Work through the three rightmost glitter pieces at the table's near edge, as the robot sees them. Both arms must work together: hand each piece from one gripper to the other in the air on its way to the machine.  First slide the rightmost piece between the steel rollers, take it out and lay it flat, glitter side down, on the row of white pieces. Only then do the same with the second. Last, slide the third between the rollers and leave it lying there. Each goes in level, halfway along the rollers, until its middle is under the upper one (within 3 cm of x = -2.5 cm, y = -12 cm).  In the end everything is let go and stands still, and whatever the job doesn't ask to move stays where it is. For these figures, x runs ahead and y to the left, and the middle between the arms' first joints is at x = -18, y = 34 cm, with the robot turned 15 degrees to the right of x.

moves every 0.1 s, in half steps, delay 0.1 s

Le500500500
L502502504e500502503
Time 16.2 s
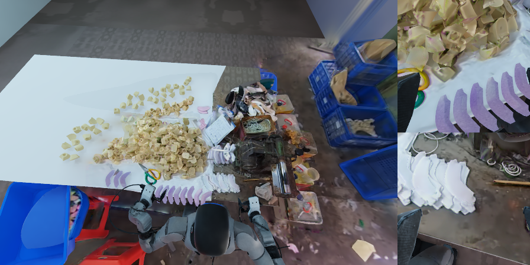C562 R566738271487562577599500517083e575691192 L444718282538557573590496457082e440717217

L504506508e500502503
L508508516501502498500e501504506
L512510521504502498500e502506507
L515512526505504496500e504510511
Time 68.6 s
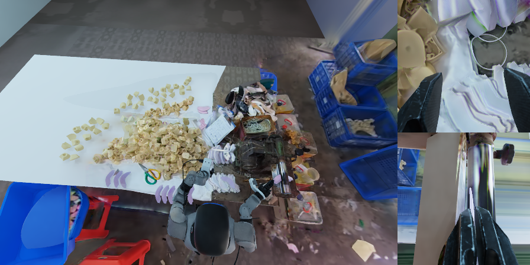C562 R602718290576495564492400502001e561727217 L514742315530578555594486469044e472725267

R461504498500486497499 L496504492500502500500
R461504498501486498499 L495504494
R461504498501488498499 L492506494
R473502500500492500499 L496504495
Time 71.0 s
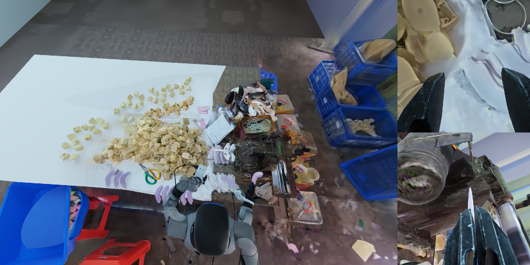C562 R572720288535507593546412489001e558718198 L505749306532580551590491458042e459726260

R465518496509486552500 L481512486
R467522498507486550500 L481512486500504503500
R467524498504488551500e478496489 L481512486e472494487
R468524496504488551500e476498489 L479512484499504504500e470492487
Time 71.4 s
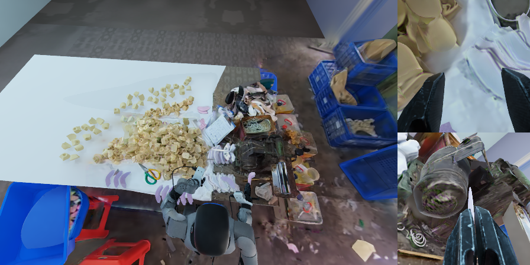C562 R567722287525510596569428490001e556717196 L502750303532581550589492455042e456726258

R475516496502492537500 L490508487
R474518498501490536500 L494508485
R471520498500490540500 L489512484499502502500
R477518498500492533499 L488510489
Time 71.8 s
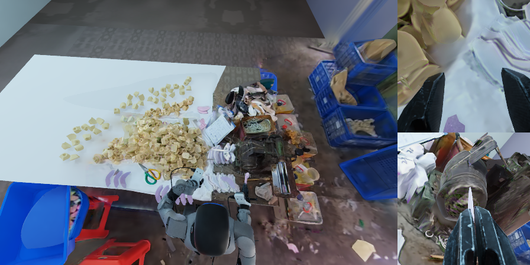C562 R564724287519513597581442491001e553717195 L500752302531581549589494454042e453725257

R477520498501492536499 L485508494
R472522497499490542499 L484510488500502503500
R477520498498492536499 L484510491
R477518498498492536499 L484508491
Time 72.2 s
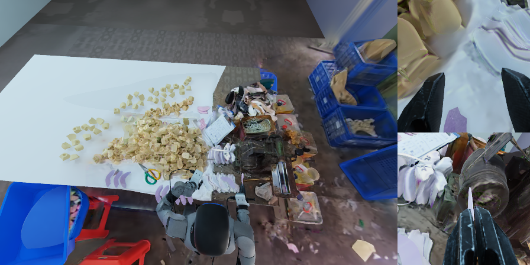C562 R560728287511516598592462496001e552717195 L498753299531582548588495452042e451725254

R472522497499492542499 L482510487498500503500e480492487
R477518498499494534499 L486510489e482490491
R476518499498494536499 L488510489
R473520500496492542499 L492512484497502500500
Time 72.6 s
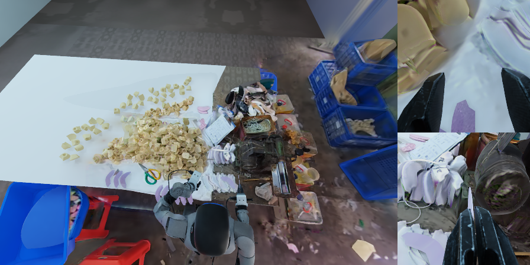C562 R558731286505518598598479499001e551717195 L495755298530583548587496452042e448724253

R476518499497494538499 L487510488
R476520499497494538499 L486510489
R473522500494492541499 L484512485499502502500
R477516500496494535499 L486510489
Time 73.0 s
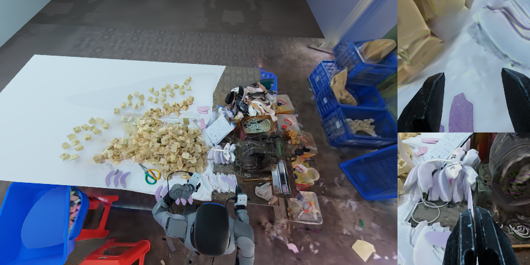C562 R555735287498521598600498503001e551718195 L494756295531583546587496450042e447724251

R477518500494494538499 L486508492500500503500
R474524501492494541499 L486510489499498504500
R477520500494494535499 L486510489
R477520500492494537499 L486510489498500503500
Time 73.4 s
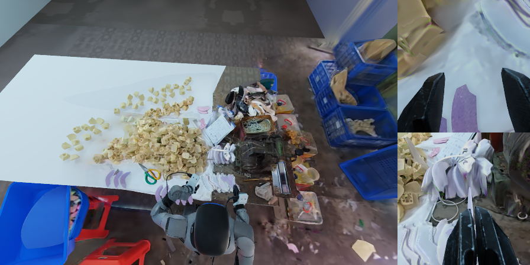C562 R552738287490523597598517506001e551719197 L493758293530584545586497449042e445723249

R474522501492494541499 L484512488
R477518500491496536499 L486510489
R477520500490496537499 L486512489499498504500
R474524501489494542499 L484512488499498504500
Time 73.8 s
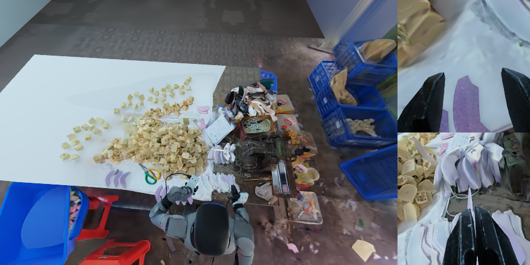C562 R549742287484526595594535506001e551720198 L491759292529585544586497449042e444723247

R477518500491494536499 L486510489
R477520500490496537499 L487512488498500503500
R476522502487494540499 L486514485496500505500
R479516502489496534499 L488514486
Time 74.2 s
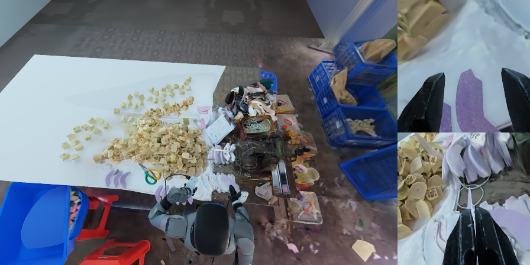C562 R547746288477528593585552505001e551721200 L489761290528586543586498449042e443723246

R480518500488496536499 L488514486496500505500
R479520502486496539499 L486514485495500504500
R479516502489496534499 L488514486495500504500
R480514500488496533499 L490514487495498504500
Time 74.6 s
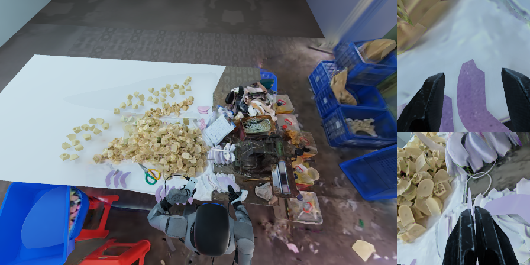C562 R545750289471531590575567502001e552723203 L488763288526587541585499448042e443722245

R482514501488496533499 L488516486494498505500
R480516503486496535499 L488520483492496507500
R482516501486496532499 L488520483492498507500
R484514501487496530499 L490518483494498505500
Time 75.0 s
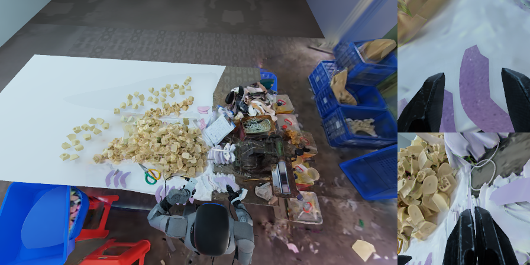C562 R543753290464533588563577497001e553725205 L487764287524589540586500449042e443722244

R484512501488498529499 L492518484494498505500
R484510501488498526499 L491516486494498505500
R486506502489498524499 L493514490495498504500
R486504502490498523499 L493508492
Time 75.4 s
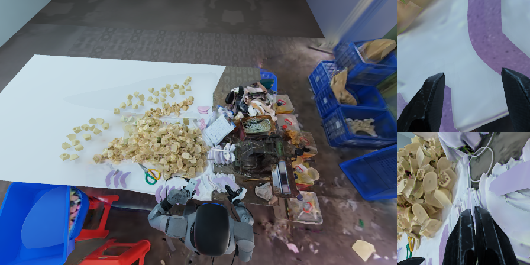C562 R542756290460535585553584491001e554726208 L486766286522590537586500449042e443723244

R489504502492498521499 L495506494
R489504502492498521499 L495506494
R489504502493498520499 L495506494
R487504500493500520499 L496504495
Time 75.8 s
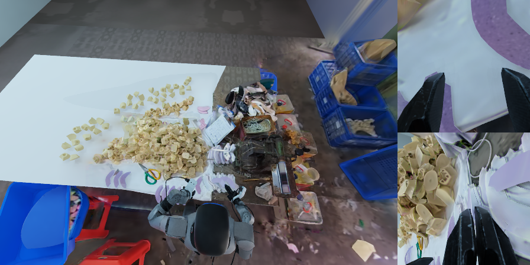C562 R542758291456536582546588486001e555727210 L486767285522591537586500449042e443723244

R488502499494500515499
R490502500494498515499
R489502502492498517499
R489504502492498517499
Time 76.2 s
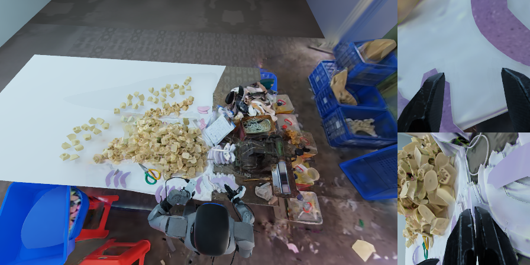C562 R541759291454536581540590483001e556727212 L486767285521591536586500449042e443723243

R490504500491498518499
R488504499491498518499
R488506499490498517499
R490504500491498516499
